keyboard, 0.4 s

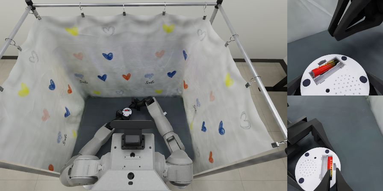R -103 1302 662, -86 50 -2, -1 2 100, 7. L -135 1354 628, 61 25 75, 78 -2 -62, 85. Camera 1385, 1 86 52, 100 -2 0

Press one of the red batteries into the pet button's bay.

R> a12 f9 s3 x1 L> x40
